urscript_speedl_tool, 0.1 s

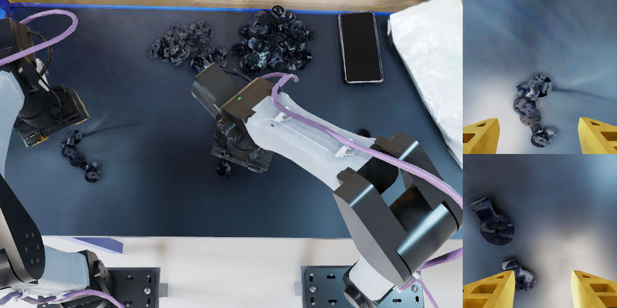R 16 817 236, -4 100 3, 93 5 -36, 38. L -306 779 280, -2 100 7, 88 -2 48, 54. Camera 854, 0 96 28, 100 0 0

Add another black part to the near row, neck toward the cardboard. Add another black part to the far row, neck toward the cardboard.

speedl(in_tool([0.078, 0.111, -0.011, 0.01, 0.03, 0.13]), a=5) # right
rq_move(151) # right
speedl(in_tool([0.000, 0.000, 0.000, 0.00, 0.00, 0.00]), a=5) # left
rq_move(103) # left
